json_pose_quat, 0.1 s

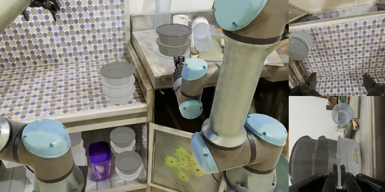R 456 -123 741, 100 1 9, 9 0 -100, 8. L 368 369 953, 47 -1 -88, -2 100 -2, 88. Camera -562 66 1242, 83 -4 -55, -5 -100 0
{"right": {"position": [0.456, -0.123, 0.741], "rotation": [0.525, -0.481, 0.474, -0.518], "gripper": 0.008}, "left": {"position": [0.368, 0.369, 0.953], "rotation": [0.244, -0.013, 0.970, -0.007], "gripper": 0.088}}

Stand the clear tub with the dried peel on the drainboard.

{"right": {"position": [0.456, -0.123, 0.740], "rotation": [0.524, -0.481, 0.475, -0.518], "gripper": 0.027}}
